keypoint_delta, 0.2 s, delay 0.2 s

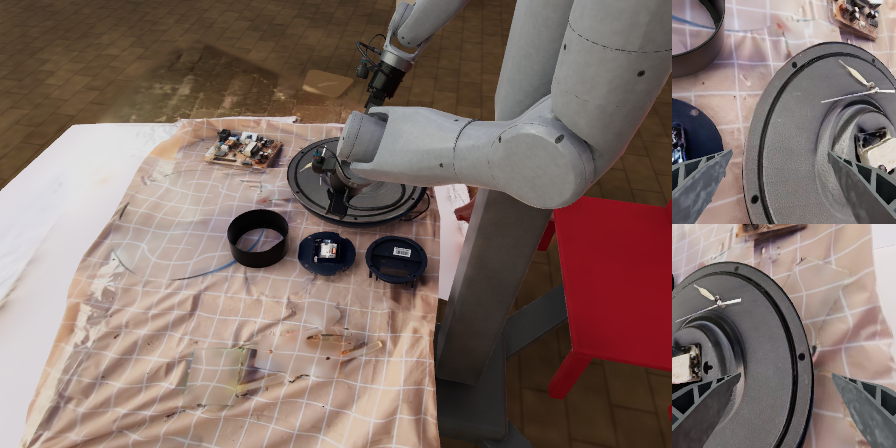R 71 681 1027, -41 85 -32, 14 41 90, 75. L 7 673 749, -22 87 45, 26 -39 88, 76. Camera 752, 0 71 71, 100 0 0

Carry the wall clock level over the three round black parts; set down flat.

R496528487501501504500498495 L504528509500504494501499502
